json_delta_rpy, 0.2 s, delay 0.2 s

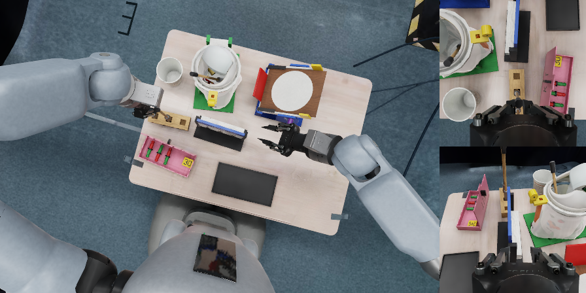R 384 -67 221, 7 67 -74, 100 -9 1, 34. L 372 253 248, 1 -14 -99, -100 0 -1, 13. Camera 273 36 1138, 4 1 -100, 26 -97 0

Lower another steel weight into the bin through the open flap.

{"left": {"position": {"x": 1.9, "y": -1.1, "z": 19.1}, "grip": 0.00}}
